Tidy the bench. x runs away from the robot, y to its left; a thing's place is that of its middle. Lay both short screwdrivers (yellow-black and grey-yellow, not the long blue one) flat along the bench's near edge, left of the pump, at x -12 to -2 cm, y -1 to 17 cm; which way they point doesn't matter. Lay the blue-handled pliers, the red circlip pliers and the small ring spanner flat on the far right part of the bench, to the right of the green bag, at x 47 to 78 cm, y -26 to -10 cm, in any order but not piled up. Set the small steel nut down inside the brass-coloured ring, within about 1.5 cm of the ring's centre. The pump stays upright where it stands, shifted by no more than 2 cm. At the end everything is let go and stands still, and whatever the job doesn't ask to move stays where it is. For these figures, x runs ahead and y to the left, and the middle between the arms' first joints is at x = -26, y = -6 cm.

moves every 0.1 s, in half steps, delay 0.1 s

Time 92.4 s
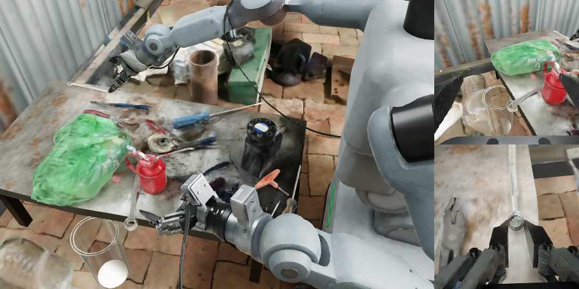C546 R402710517433574510523509597019e535618497 L467653361419526553556503583101e611666304

R501504504500500500513
R501504502500500498511
R504506499
R503506497
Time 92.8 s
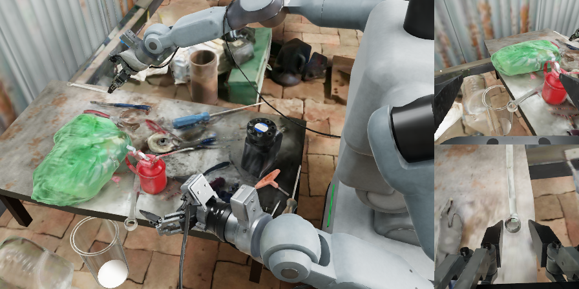C546 R402710518433574510524509597030e535619496 L467653361419526553556503583101e611666304

R502506499
R501502502
hold
hold
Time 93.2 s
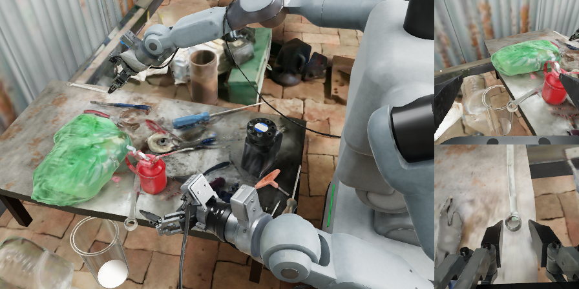C546 R402711518434574510524508597030e535619496 L467653361419526553556503583101e611666304

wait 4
R500484500
R500466500
R506440483490498498500
R514426460481496493500
R515446446475496492500
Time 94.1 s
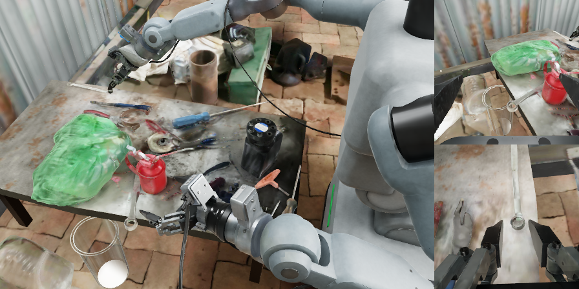C546 R404704516435576506523512597030e536613500 L467653361419526553556503583101e611666304

R514476446477496492500
R515498454479496493500
R512494470484498496500
R507496481488500497505
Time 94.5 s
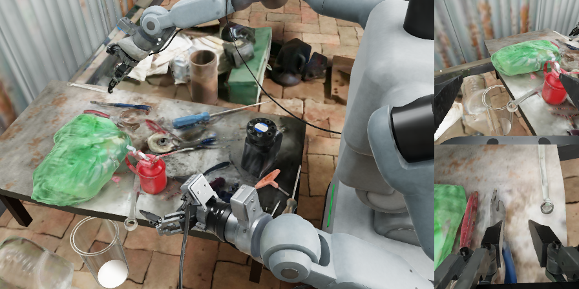C546 R407700506440580493521524595030e537608502 L467653361419526553556503583101e611666304

R505500481490498498505e496494493
R502502482492498498500e492494490
R504504491495498497500
R502500492494500499500
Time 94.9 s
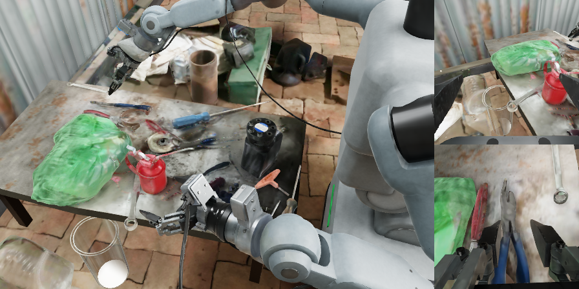C546 R409700502442580487520529593035e537608502 L467653361419526553556503583101e611666304

R502502490494500499500
R503504486492500498500
R501502488494500499500
R499500496
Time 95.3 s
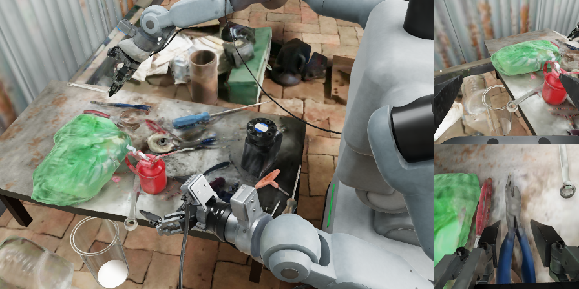C546 R410701500443581484520533592035e537608501 L467653361419526553556503583101e611666304

hold
hold
hold
R493522494
R488542489
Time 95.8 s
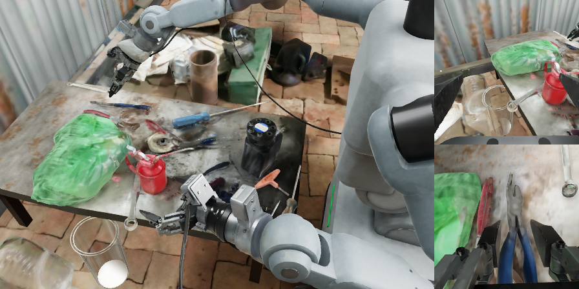C546 R409701499444581483520533592035e536608501 L467653361419526553556503583101e611666304

R494542490
R498526501
R496516507
R498516501
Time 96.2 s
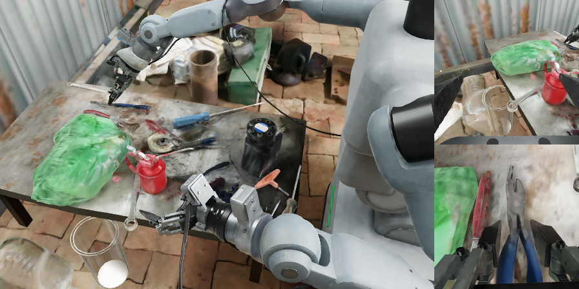C546 R408708497443580483520534592035e534615496 L467653361419526553556503583101e611666304

R500516498
R501506504502500500466
R501502504500500500466
R501500502500500500476
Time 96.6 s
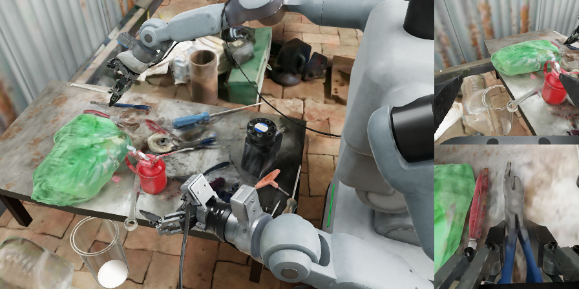C546 R408710497443580483520534592023e534617495 L467653361419526553556503583101e611666304

R500500502500500500480
R500500502502500500480
R500500502502500500480
R501494502
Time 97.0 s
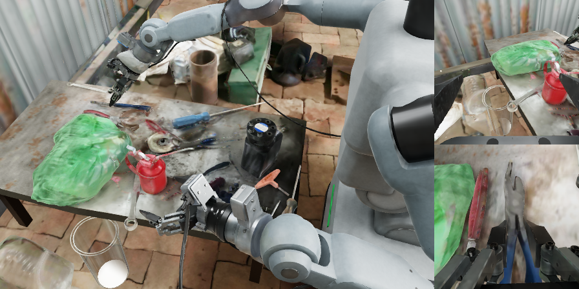C546 R408710497443580483520534592022e534617495 L467653361419526553556503583101e611666304

R501486504
R496470509
R491454512
R489462510
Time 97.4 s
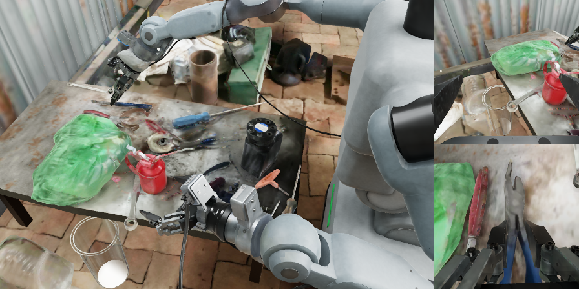C546 R409709497444581483520534592022e534616496 L467653361419526553556503583101e611666304

R492480506
R496494499
R497496497
R497494497
R497494497
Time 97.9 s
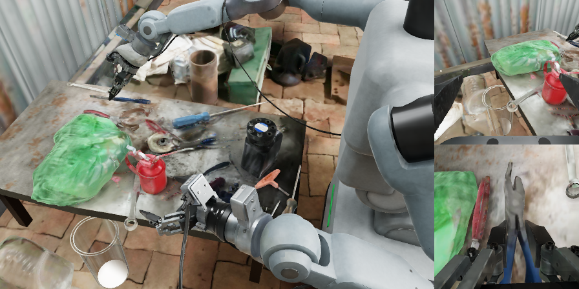C546 R408705499444581483520533592022e534613497 L467653361419526553556503583101e611666304

R496494499
R495492503
R497494503
hold
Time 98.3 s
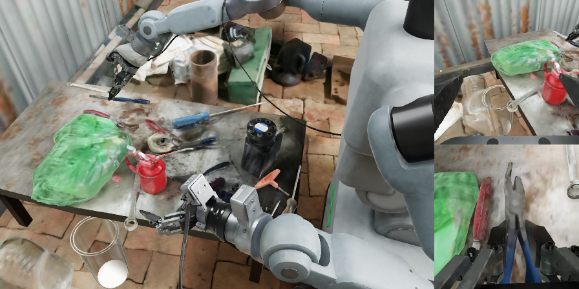C546 R407705499443581483520533592022e534613497 L467653361419526553556503583101e611666304

hold
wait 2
R500500508511498499490
R501500515523496498490
R500500516532492496490
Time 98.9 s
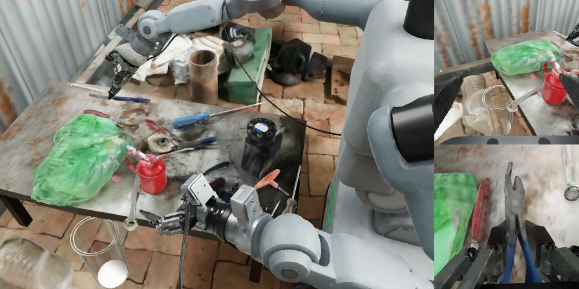C546 R407704500444581487520529594022e534612496 L467653361419526553556503583101e611666304

R499500512534490496490
R501502515536490497490
R501502519536490497490
R500502518536490495490
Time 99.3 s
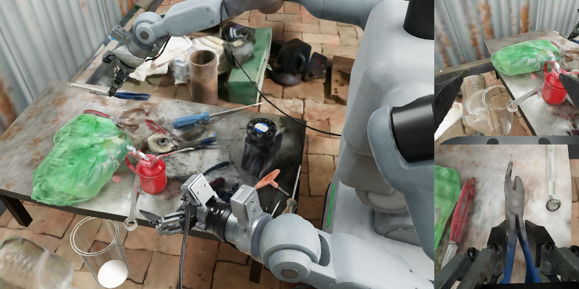C546 R407704504445584501516509598022e533609494 L467653361419526553556503583101e611666304

R500502518536490495490
R501510515530492497490
R501518515519496499490
R502524509513498499490
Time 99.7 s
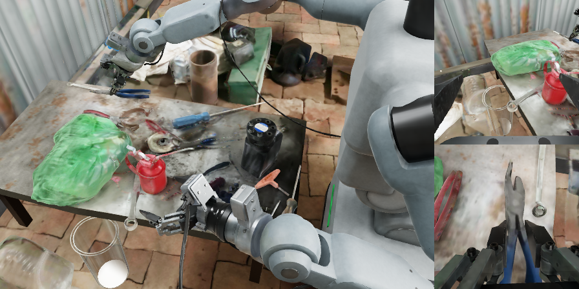C546 R407705507447583518509485598022e531607490 L467653361419526553556503583101e611666304

R502520509511498499490
R502516509506498500490
R500516506
R501518504
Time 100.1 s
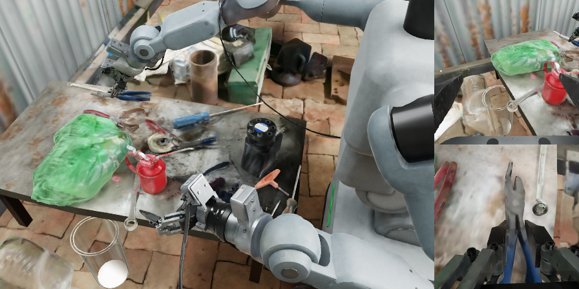C546 R407708508447582521508480598022e530610488 L467653361419526553556503583101e611666304

R501518504
R501510502502500499514
R501504504504500499514
R499502504504500499512
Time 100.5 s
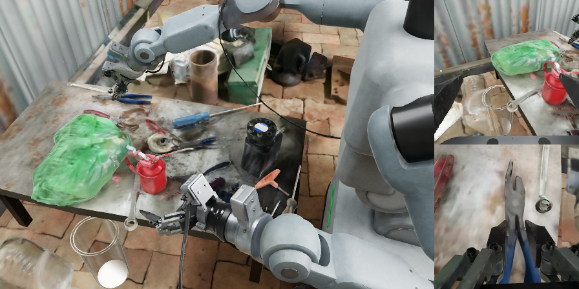C546 R407710508447582521508480598026e530612487 L467653361419526553556503583101e611666304

R502504500
R504508501
R506510501
R506508501
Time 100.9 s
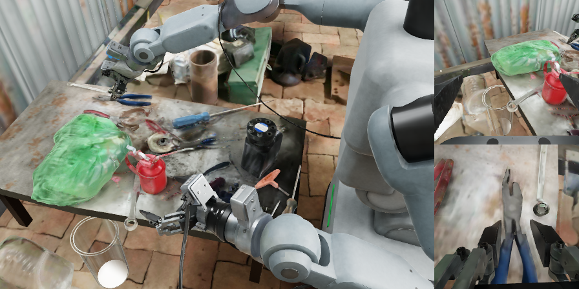C546 R406710509447582522508479597034e530612486 L467653361419526553556503583101e611666304

R502504499
hold
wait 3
R500482500
R500466500
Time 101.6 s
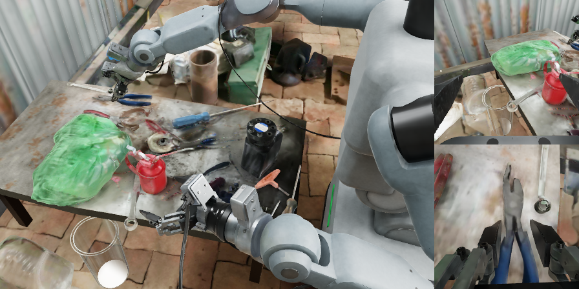C546 R407711508447582523508478597034e530612486 L467653361419526553556503583101e611666304

R497442472496506507500
R496432443495512511500
R499458413493510511500
R499488411493508511500
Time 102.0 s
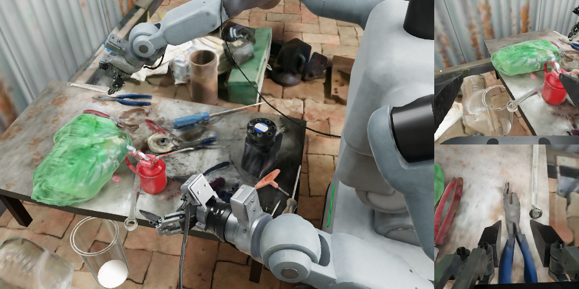C546 R406700504445579526516479597034e530603490 L467653361419526553556503583101e611666304

R502506426496510509500
R499502438496508509500
R499502461497504505500e501512502
R502508474498504501500e503518505
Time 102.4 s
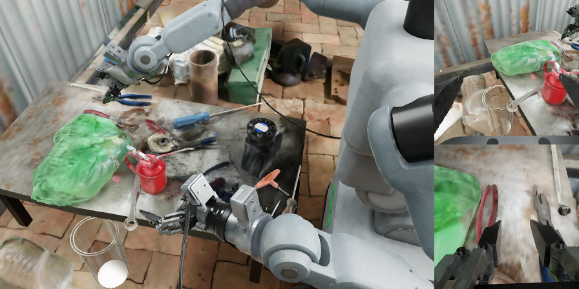C546 R406699492441576528523482596034e530601488 L467653361419526553556503583101e611666304

R502510476497506503500
R500510473497504505500
R500508473
R501508478498502501500
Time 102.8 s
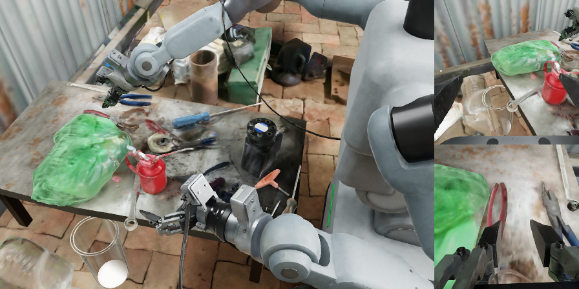C546 R406701487440575529526484595034e530605488 L467653361419526553556503583101e611666304

R499506479497504503500
R501506480
R501508480498502501500e501520502
R500504484e501520502
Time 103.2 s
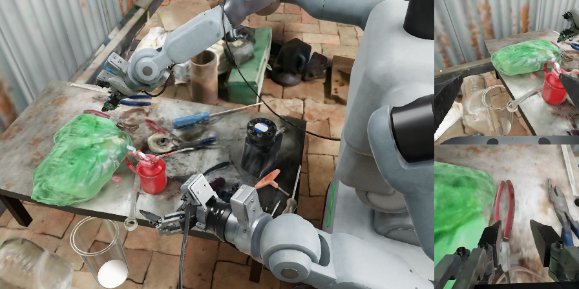C546 R406702485439574530528485595034e529606487 L467653361419526553556503583101e611666304

R502506490
hold
hold
hold
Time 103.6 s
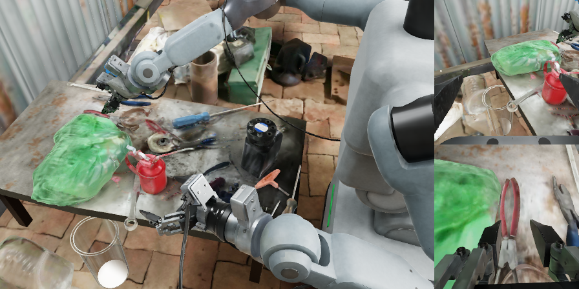C546 R406702483439574530529485595034e530608488 L467653361419526553556503583101e611666304

hold
R500506500488504499500
R501512502476508498500
R500526506476508498500
R498538508480506499500
R500538500488502499500
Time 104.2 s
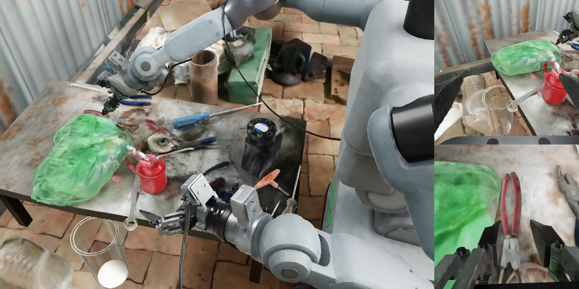C546 R406705483441577523532496595034e531610490 L467653361419526553556503583101e611666304

R501528502
R498516500
R499512498
R498506500500500500466
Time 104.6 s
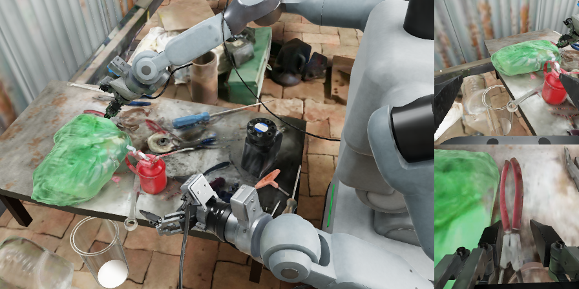C546 R407711483442579519533501594034e531614489 L467653361419526553556503583101e611666304

R498502500500500500466
R498500500500500500476
R500500500500500500480
R500500498500500500480
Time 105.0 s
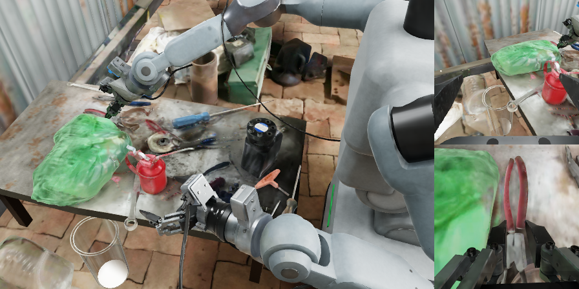C546 R406712483442579519533501594022e531614489 L467653361419526553556503583101e611666304

R500500498500500500480
R500492500
R500484502
R496466507
R492450517
R491460512
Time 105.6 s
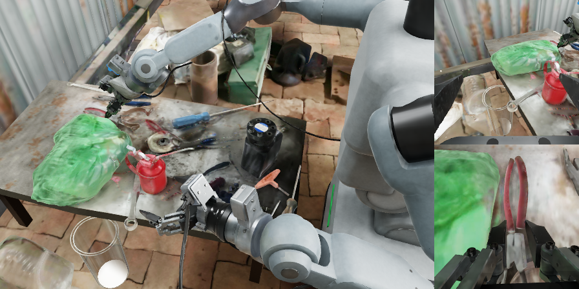C546 R407709483442579519532501595022e531613490 L467653361419526553556503583101e611666304

R495482505
R499496498
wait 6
R487498509488498505490
R475496518475496510490
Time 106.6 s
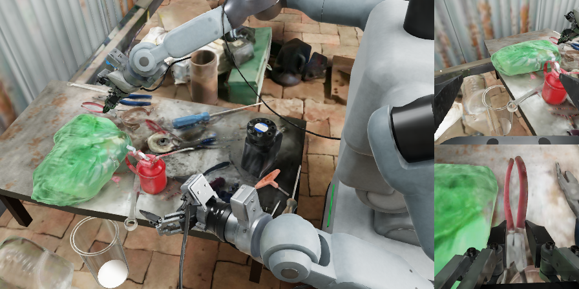C546 R406705484442579519533501594022e531611491 L467653361419526553556503583101e611666304

R470498538468498515490
R469500542469498515490
R481504526482498508490
R486510521486500505490
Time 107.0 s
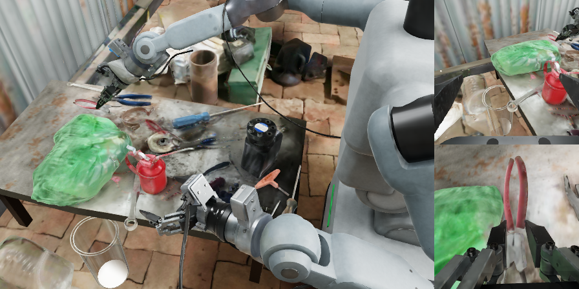C546 R400704487434575501528524593022e534614495 L467653361419526553556503583101e611666304

R484512515484498506490
R485518517484498506490
R491514520490500506490
R495512513
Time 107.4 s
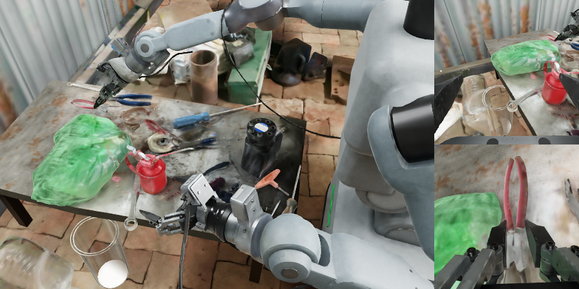C546 R397706490431572491525535590022e533619493 L467653361419526553556503583101e611666304

R499516504
R500518498
R502520499
R502516500
